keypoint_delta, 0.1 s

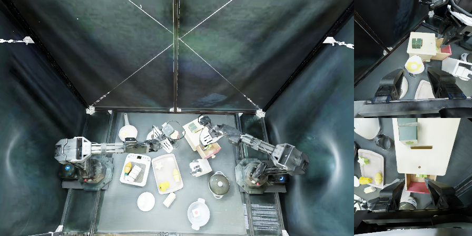R 180 1098 382, -25 97 8, 83 17 53, 54. L -10 1040 398, 60 61 52, 64 2 -77, 51. Camera 1237, 1 90 44, 100 -1 0

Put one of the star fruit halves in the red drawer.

R476466529461471469465506474 L500500500474499531526501469
